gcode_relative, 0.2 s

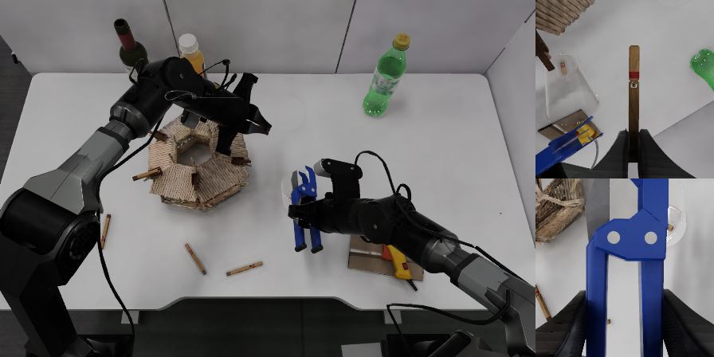R 256 -82 139, 33 45 -83, 5 -89 -46, 46. L 397 5 214, 12 -62 -77, 84 -34 41, 6. Camera -5 -8 859, 42 0 -91, 1 -100 0

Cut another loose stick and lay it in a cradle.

T1 G91 G1 X0.0 Y0.0 Z0.0 A0.0 B0.0 C0.0 S45.7
T2 G91 G1 X5.5 Y-15.3 Z-6.1 A-2.6 B5.9 C4.9 S0.0
